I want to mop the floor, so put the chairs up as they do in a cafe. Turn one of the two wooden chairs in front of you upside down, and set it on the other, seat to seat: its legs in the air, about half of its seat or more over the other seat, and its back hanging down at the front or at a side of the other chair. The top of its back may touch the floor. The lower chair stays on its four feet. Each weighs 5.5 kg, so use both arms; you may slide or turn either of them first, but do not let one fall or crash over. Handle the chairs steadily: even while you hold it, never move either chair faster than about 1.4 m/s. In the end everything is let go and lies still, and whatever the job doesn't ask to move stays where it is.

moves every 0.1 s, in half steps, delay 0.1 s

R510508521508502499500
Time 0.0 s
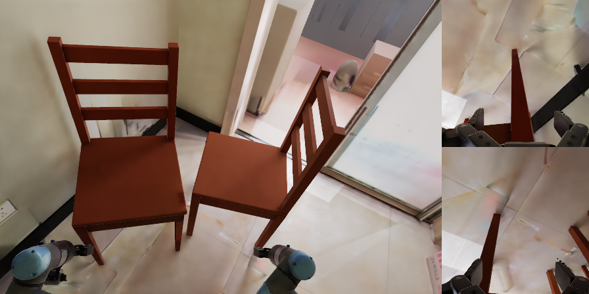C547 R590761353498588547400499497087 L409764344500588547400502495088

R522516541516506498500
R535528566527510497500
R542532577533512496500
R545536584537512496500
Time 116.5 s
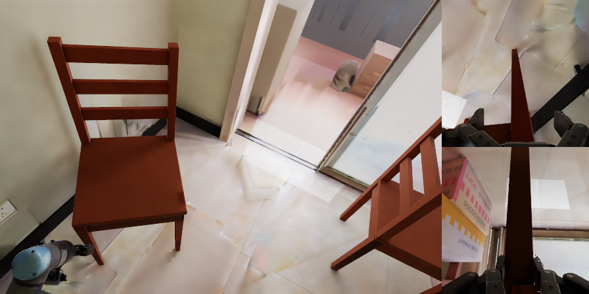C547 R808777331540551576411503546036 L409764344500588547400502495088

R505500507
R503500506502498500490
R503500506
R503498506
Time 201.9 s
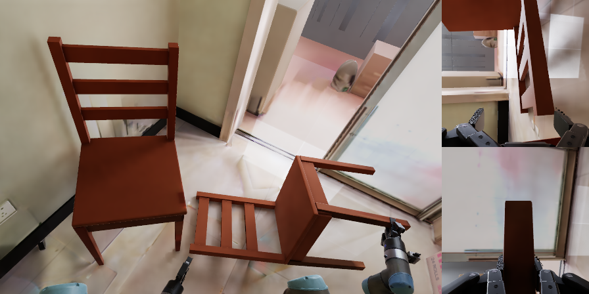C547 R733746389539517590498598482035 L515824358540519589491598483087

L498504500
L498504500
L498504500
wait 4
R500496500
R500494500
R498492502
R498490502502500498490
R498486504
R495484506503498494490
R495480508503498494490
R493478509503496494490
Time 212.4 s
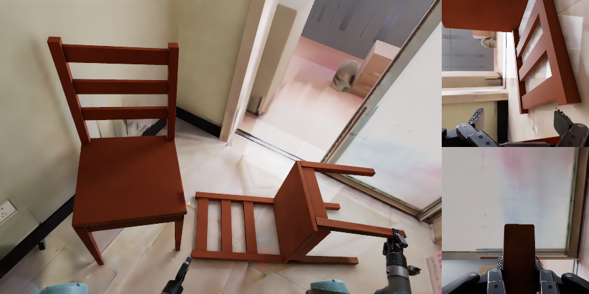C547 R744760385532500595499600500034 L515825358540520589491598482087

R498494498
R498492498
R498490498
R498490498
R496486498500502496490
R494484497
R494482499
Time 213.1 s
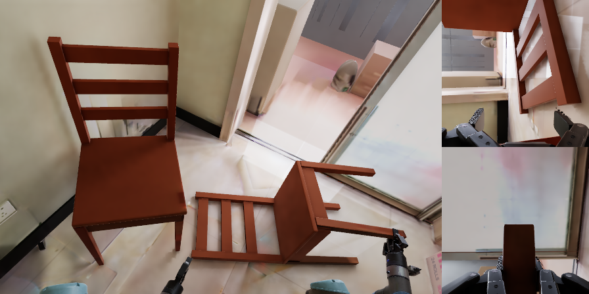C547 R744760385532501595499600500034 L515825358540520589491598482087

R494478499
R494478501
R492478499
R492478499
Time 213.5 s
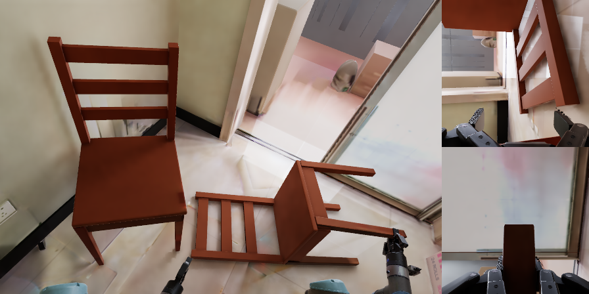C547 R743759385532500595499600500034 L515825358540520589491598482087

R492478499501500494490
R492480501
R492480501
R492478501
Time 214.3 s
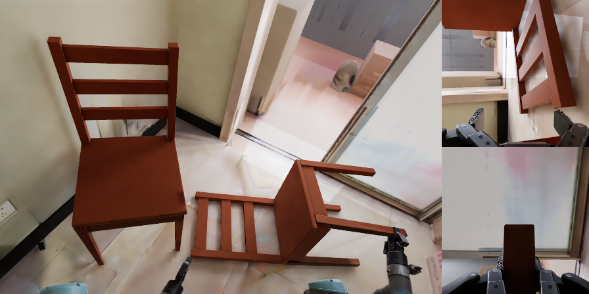C547 R742756385533500595500600500034 L515825358540520589491598482087

R492480501501500494490
R492478501
R492478499
R492476499
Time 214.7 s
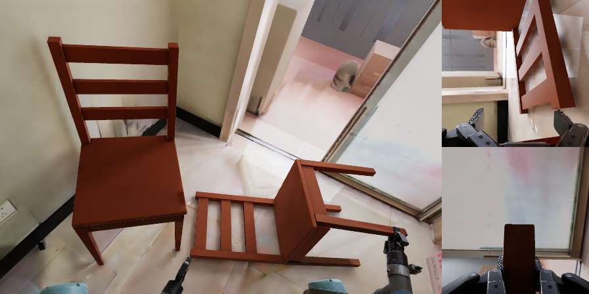C547 R741754385532499595502600500034 L515825358540520589491598482087

R492478499
R492478499
R492480499
R492480501500500496490
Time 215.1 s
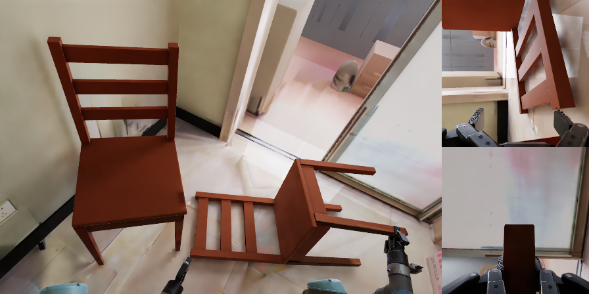C547 R740753385532499595502600500034 L515825358540520589491598482087

R492480501
R492478501
R490476501501500494490
R492478499
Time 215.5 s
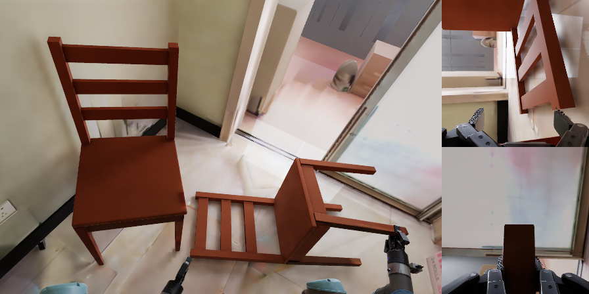C547 R740751385532499595502600500034 L515825358540520589491598482087

R492478499
R492478499
R490478499
R492480499
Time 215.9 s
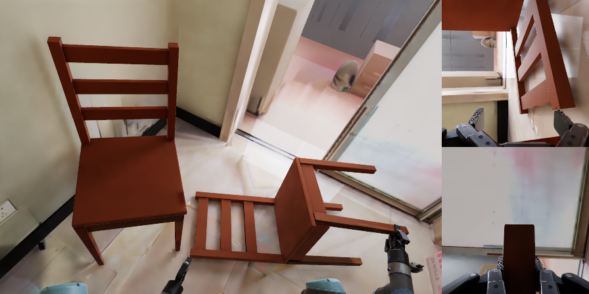C547 R739750385532499595503600500034 L515825358540520589491598482087

R492480499501500494490
R492480501
R490478501
R490476501
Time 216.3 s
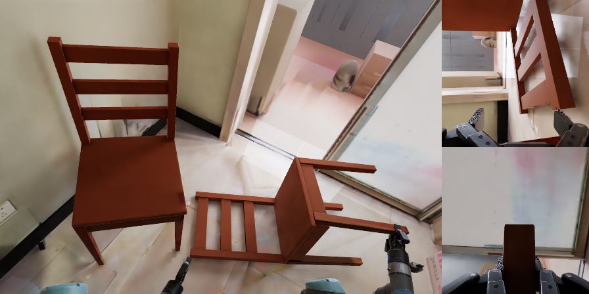C547 R738749385532499595504600500034 L515825358540520589491598482087

R490476501
R492480501
R492480499
R492482499
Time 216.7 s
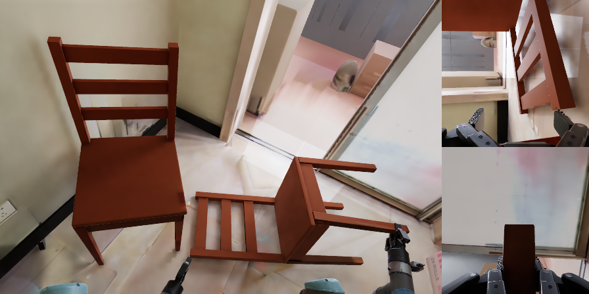C547 R737747385532498595505600500034 L515825358540520589491598482087

R494484499
R496486500
R496488500
R496488500
R496488500
R496488500
R496488500
R496488500
R496488502
R496488500
R496488500
R496490500
R496490500
R496488502
R496486502
R494484503501500494490
R493482505
R493478505501500494490
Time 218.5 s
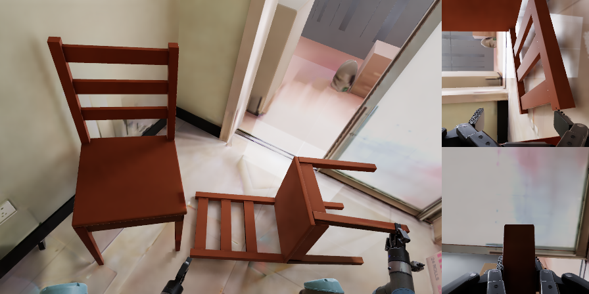C547 R737746385532498595505600500034 L515825358540520589491598482087

R491478507
R491476507
R491474507501498494490
R491476507
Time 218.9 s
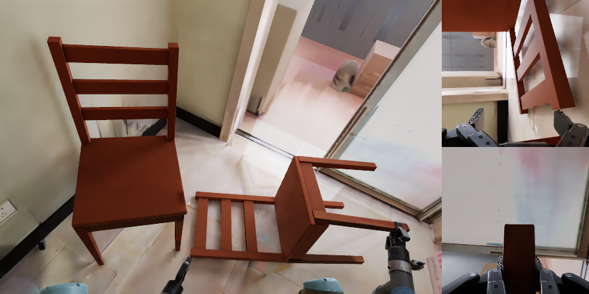C547 R737744386532498595506600500034 L515825358540520589491598482087

R491476507
R493482505
R493480507
R491476507
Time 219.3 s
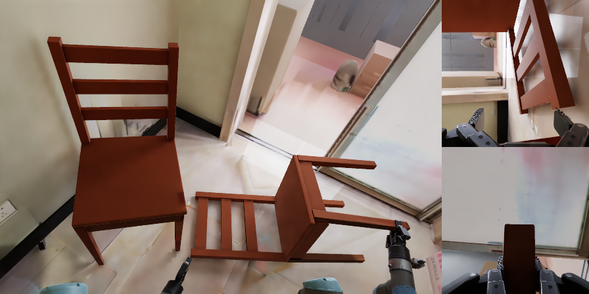C547 R736743387531498595507600500034 L515825358540520589491598482087

R491476507501498494490
R489474507501498494490
R489476507501498494490
R493480507
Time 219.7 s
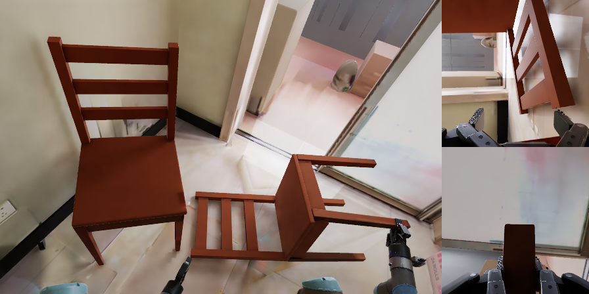C547 R735741388531497595508600500034 L515825358540520589491598482087

R491476507
R489476507
R489476507
R489476507501498494490
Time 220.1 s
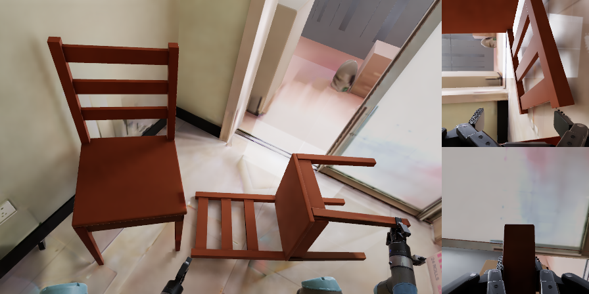C547 R735740388531497595508600500034 L515825358540520589491598482087

R489474507501498494490
R489474507501498494490
R491478507
R491476507
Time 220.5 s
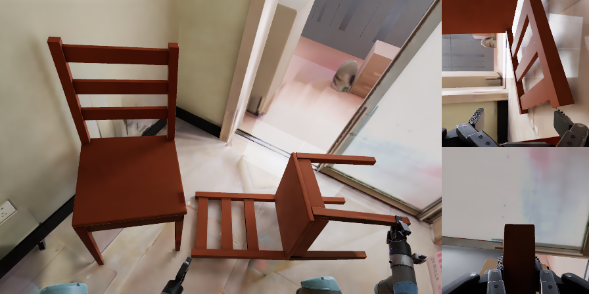C547 R734738389530497595509600500034 L515825358540520589491598482087

R489476507
R489474507501498494490
R489474507501498494490
R489474507501498494490
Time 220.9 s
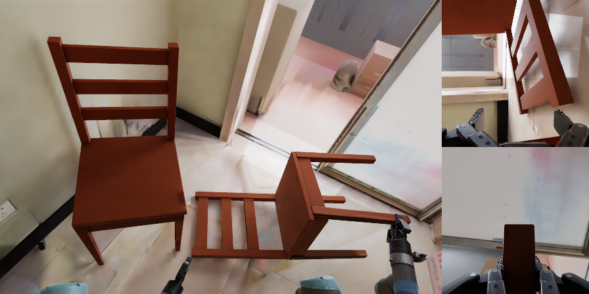C547 R733735390529497596510599500034 L515825358540520589491598482087

R491480507
R491478507
R489476507503500494490
R489474507503498494490
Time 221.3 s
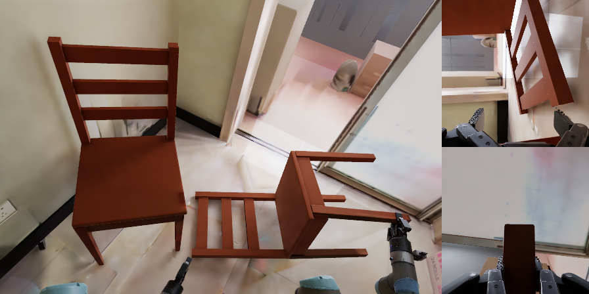C547 R733734391529497596511599500034 L515825358540520589491598482087

R489474507503498494490
R491478507
R493484507
R493482507
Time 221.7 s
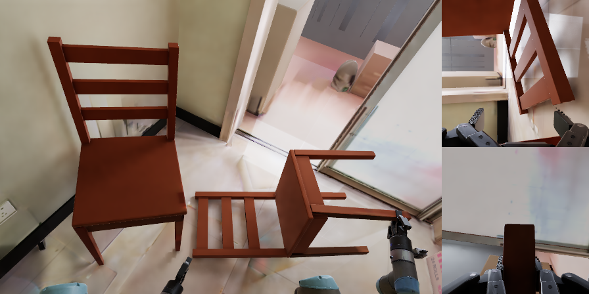C547 R732732393528495596512599501034 L515825358540520589491598482087

R491478507500500496490
R489476507501498494490
R487474507501498494490
R487474507501498494490
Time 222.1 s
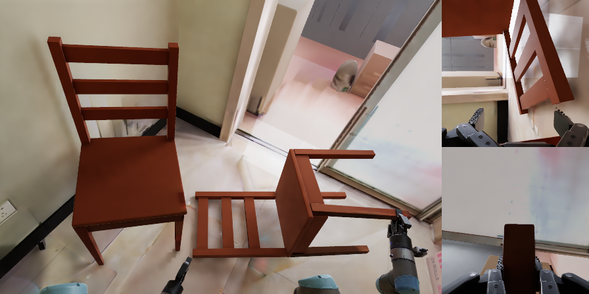C547 R731730393528495596513599501034 L515825358540520589491598482087

R489478507
R489476507
R487474507
R489476507501498494490
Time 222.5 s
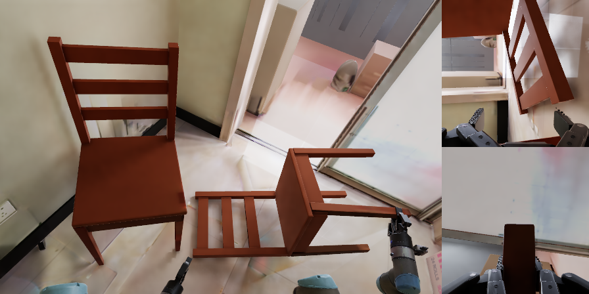C547 R731729394527495596513599501034 L515825358540520589491598482087

R487474507501498494490
R489478505
R494486503
R494486503
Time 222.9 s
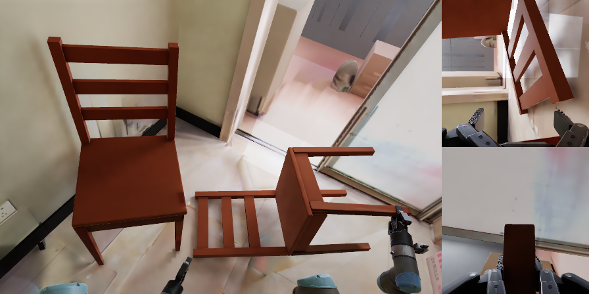C547 R730727395527495596514599501034 L515825358540520589491598482087

R494486503
R494486501
R494488501
R494488501
R494488501
R494488501
R494488501
R494488501
R494488501
R494488501
R494488501
R494486501
R492484503
R490482503
R489480505
R487476505501500494490
R487476507
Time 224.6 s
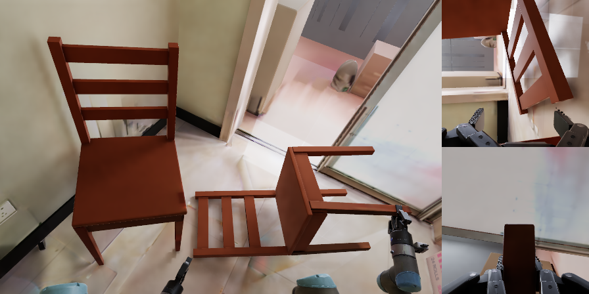C547 R730726396527495596514599501034 L515825358540520589491598482087

R485474506501498494490
R485474506
R485474506
R487476507501500494490
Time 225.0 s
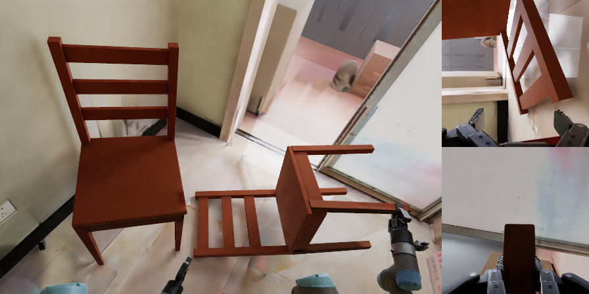C547 R729724397526495596515599501034 L515825358540520589491598482087

R485472506503498494490
R485472506503498494490
R485474506
R477458509503498492490
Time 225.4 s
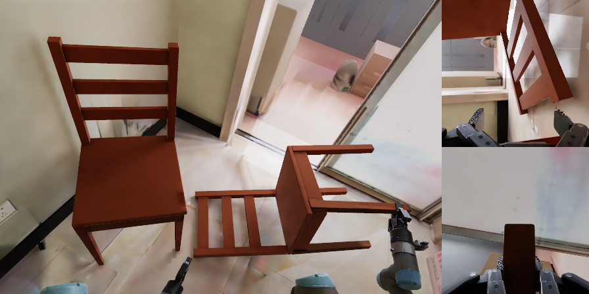C547 R727722398525494597517599502035 L515825358540520589491598482087

R487476505
R485474504
R487476505500498496490
R485474506501498494490
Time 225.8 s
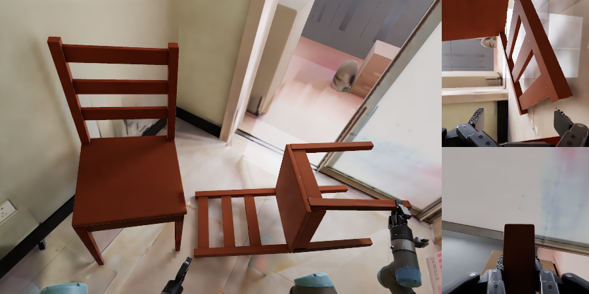C547 R726720398526494596517598502034 L515825358540520589491598482087

R485474506501498494490
R487478507
R485476506
R483472506501498494490
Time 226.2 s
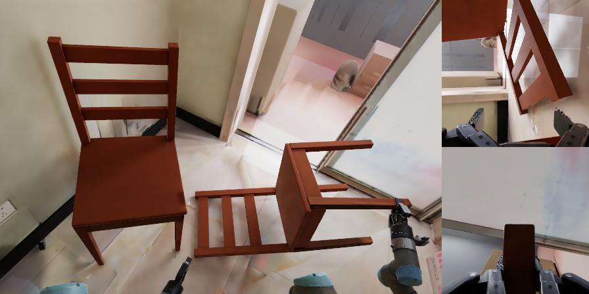C547 R725718399525494597518598502034 L515825358540520589491598482087

R483474506501498494490
R483472506501498494490
R485474506
R483472506503498494490
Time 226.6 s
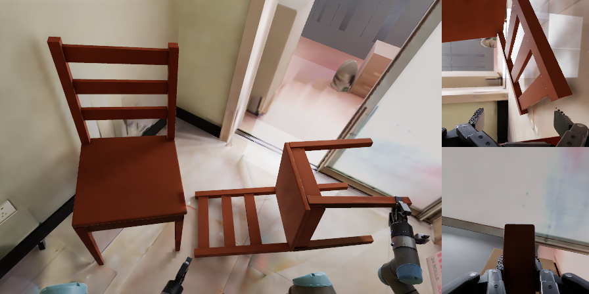C547 R724716400524494597520598502034 L515825358540520589491598482087

R483474506503498494490
R483474504503498494490
R487480507
R487478507
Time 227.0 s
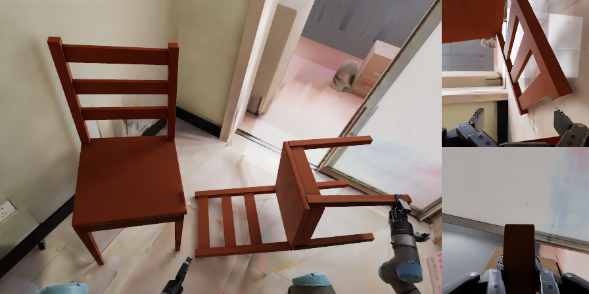C547 R723714401524492597521598503034 L515825358540520589491598482087

R485476506501498494490
R483472506501498494490
R481472506501498494490
R483474506
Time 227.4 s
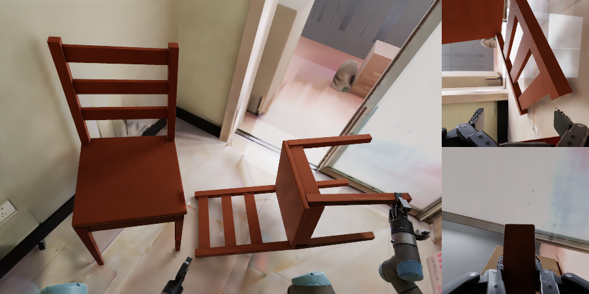C547 R722712402523493597522598502034 L515825358540520589491598482087

R483474504
R483474506501498494490
R483474506501498494490
R483472506501498494490
